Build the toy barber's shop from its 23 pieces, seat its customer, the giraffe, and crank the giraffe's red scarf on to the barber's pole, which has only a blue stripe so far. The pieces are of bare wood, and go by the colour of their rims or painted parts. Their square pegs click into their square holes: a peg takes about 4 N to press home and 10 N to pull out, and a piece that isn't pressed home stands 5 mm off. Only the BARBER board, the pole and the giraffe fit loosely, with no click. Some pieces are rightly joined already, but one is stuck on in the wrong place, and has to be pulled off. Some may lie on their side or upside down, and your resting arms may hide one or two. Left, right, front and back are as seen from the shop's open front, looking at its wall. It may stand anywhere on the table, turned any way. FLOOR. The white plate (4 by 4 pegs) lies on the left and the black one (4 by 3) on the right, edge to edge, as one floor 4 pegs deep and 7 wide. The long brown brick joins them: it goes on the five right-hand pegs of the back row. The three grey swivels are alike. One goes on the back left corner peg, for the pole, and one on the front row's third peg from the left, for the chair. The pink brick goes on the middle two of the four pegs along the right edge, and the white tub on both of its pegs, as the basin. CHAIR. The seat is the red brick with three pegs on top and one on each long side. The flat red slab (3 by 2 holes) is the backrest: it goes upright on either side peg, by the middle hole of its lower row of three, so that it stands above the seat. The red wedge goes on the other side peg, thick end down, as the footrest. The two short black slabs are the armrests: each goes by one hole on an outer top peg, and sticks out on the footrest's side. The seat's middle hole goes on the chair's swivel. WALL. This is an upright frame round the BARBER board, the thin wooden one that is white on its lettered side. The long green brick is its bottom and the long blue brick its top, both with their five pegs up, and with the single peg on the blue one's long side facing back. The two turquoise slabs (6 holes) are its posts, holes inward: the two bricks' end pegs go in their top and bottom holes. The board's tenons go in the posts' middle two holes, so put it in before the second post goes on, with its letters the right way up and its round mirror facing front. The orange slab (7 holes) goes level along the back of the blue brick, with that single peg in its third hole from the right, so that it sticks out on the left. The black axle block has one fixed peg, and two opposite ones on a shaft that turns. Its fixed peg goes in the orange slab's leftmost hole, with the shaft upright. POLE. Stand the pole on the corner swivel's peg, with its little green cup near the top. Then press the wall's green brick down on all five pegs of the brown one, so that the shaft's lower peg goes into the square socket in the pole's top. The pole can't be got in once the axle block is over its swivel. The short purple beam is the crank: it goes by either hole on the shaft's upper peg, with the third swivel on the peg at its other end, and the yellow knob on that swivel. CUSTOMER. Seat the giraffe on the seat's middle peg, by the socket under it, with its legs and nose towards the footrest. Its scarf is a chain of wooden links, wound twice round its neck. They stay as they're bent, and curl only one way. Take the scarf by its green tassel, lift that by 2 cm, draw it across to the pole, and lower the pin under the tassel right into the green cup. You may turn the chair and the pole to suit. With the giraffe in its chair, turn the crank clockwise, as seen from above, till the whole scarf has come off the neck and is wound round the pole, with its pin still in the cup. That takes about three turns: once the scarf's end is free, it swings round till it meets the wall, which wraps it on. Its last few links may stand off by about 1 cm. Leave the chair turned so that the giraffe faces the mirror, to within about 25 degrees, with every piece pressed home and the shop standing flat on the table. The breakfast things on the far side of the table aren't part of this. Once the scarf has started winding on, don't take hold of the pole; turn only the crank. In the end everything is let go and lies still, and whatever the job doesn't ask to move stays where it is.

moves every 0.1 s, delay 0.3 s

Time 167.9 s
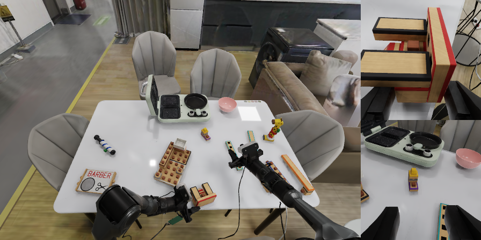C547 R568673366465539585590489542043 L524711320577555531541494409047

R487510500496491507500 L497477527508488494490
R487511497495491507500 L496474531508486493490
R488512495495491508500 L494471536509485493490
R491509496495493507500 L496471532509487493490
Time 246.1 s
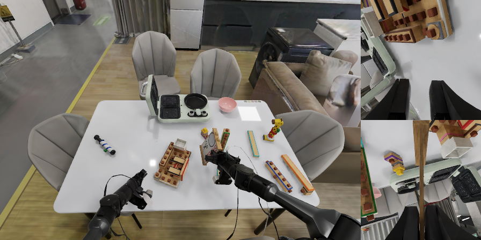C547 R546671361477555580404472492004 L466689338528559576447575461017

R533522506498512482497
R531519506499511482497
R530516507499509482497
R527513506500507483497
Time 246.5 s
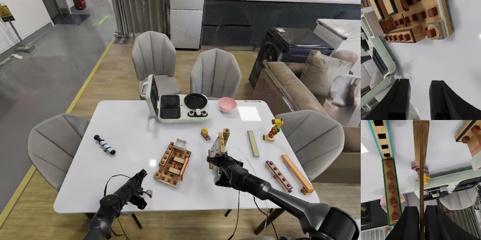C547 R553678362493562578402481506004 L466689338528559576447575461017

R525511508501506484497
R525511509501506484497
R526511510501506484497
R527510511501506484497
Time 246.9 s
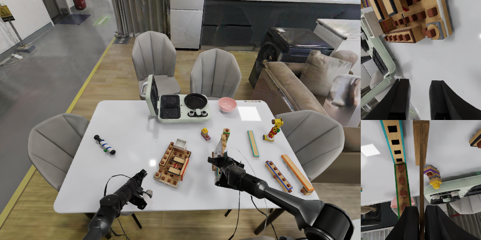C547 R555682362500564577402485512004 L466689338528559576447575461017

R526507510501506484497
R525505509502505485497
R523503508502504486497
R523503507502504486497
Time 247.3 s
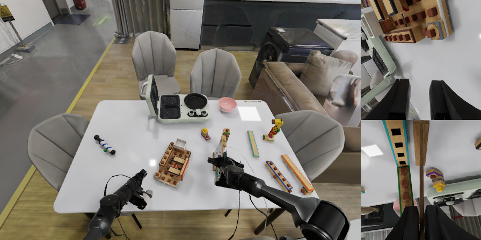C547 R556684363502565576402487514004 L466689338528559576447575461017

R522503506502504486497
R522503506502504486497
R520502505502504487497
R517500504502503490497
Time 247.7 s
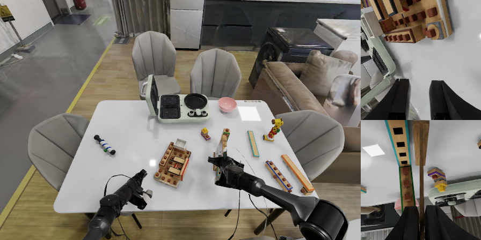C547 R557684363504564576402488514004 L466689338528559576447575461017

R512499502501503493497
R508499501501502496497
R504500500
R502499500
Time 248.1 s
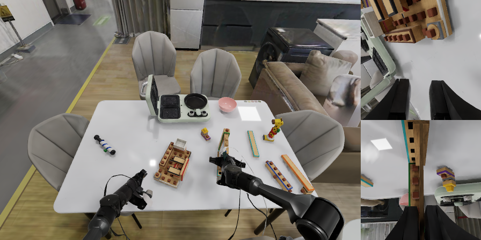C547 R561685365511563577401497516004 L466689338528559576447575461017

hold
hold
hold
R500502499
